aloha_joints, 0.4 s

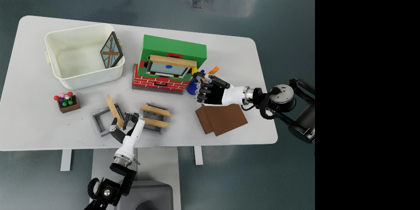R joints 81 -39 1 82 69 -25 -26, 481 -60 232, 74 66 11, 14 2 -99, 17, tips -63 125 174, -72 165 191, -67 123 143, -86 121 132, -107 126 124. L joints 13 3 -57 -113 -100 -10 -16, 364 169 85, 68 49 -54, 52 -85 -11, 32, tips 31 112 191, 33 180 200, 40 128 150, 61 130 141, 82 136 135. Camera 195 170 748, 31 -19 -93, 0 -98 20
[0.233, 0.058, -0.987, -1.977, -1.739, -0.174, -0.282, 0.35, 0.031, 0.112, 0.191, 0.033, 0.180, 0.200, 0.040, 0.128, 0.150, 0.061, 0.130, 0.141, 0.082, 0.136, 0.135, 1.411, -0.685, 0.018, 1.429, 1.205, -0.443, -0.460, 0.19, -0.063, 0.125, 0.174, -0.072, 0.165, 0.191, -0.067, 0.123, 0.143, -0.086, 0.121, 0.132, -0.107, 0.126, 0.124]

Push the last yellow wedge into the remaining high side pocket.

[0.233, 0.059, -0.987, -1.977, -1.739, -0.174, -0.282, 0.41, 0.031, 0.113, 0.191, 0.033, 0.180, 0.200, 0.040, 0.128, 0.150, 0.061, 0.130, 0.141, 0.082, 0.136, 0.135, 1.420, -0.648, 0.014, 1.359, 1.194, -0.433, -0.497, 0.00, -0.063, 0.125, 0.174, -0.072, 0.165, 0.191, -0.067, 0.123, 0.143, -0.086, 0.121, 0.132, -0.107, 0.126, 0.124]
